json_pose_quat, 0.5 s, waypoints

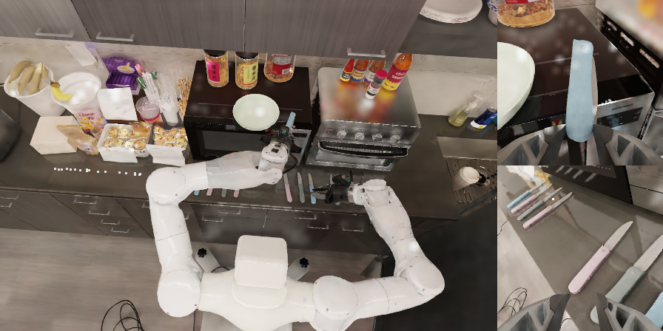R 455 -216 104, 24 77 -59, 74 -54 -40, 19. L 578 -65 329, 85 -20 -48, -24 -97 -2, 20. Camera -84 34 1216, 50 3 -87, 10 -100 2
{"right": {"position": [0.455, -0.216, 0.104], "rotation": [0.354, -0.829, -0.325, -0.286], "gripper": 0.019}, "left": {"position": [0.578, -0.065, 0.329], "rotation": [0.053, 0.854, -0.110, 0.506], "gripper": 0.020}}

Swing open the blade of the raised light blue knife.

{"right": {"position": [0.447, -0.104, 0.153], "rotation": [0.504, -0.641, -0.336, -0.471]}, "left": {"position": [0.486, -0.027, 0.190], "rotation": [0.074, 0.674, -0.148, 0.720], "gripper": 0.000}}
